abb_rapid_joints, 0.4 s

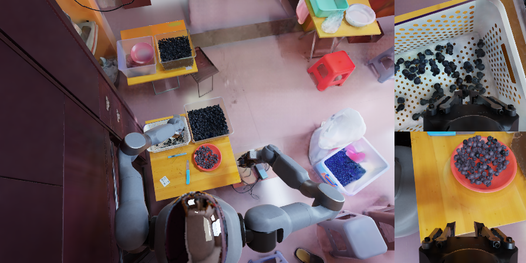R joints -33 26 -35 86 9 -3 -46, 340 -283 108, 2 42 -91, 100 -3 1, 33. L joints -12 -77 94 -51 -143 33 -35, 551 126 64, 8 5 -100, -8 -99 -6, 14. Camera 73 -7 1459, 35 -1 -94, -4 -100 -1
T_ROB_R: MoveAbsJ [-32.9,25.7,-35.1,86.5,9.5,-3.3,-46.3], vmax, fine, tool0;
T_ROB_R: g_MoveTo 33.4;
T_ROB_L: MoveAbsJ [-11.6,-76.6,93.7,-51.4,-143.2,33.1,-35.2], vmax, fine, tool0;
T_ROB_L: g_MoveTo 14.2;

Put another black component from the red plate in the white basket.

T_ROB_R: g_MoveTo 34.2;
T_ROB_L: MoveAbsJ [-9.7,-78.0,94.2,-47.7,-142.1,33.6,-33.3], vmax, fine, tool0;
T_ROB_L: g_MoveTo 0.0;
